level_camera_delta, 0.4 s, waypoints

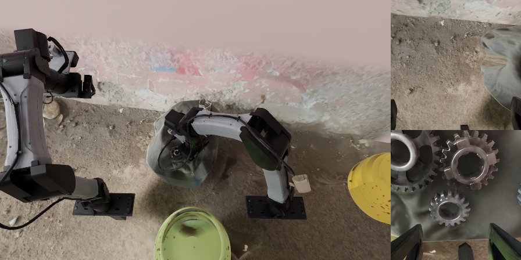R 4 853 369, 3 100 0, 65 -2 76, 57. L -362 579 459, 2 89 46, 100 -1 -2, 98. Camera 886, 1 87 49, 100 -1 0

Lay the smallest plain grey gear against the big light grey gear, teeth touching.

R489517503499499503499 L500500500
